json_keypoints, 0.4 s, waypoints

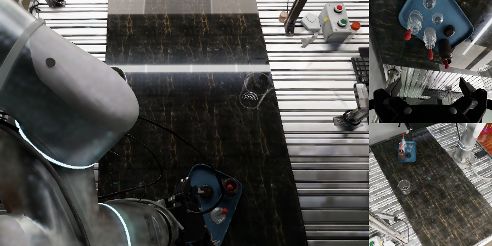R 422 -317 228, 48 15 -86, -29 96 1, 96. Camera 374 -344 837, -1 37 -93, 100 0 -1
{"arm": {"points": [364.2, -335.6, 331.0, 439.1, -372.8, 227.2, 405.4, -261.8, 227.9]}}

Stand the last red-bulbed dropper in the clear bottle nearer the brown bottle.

{"done": true}
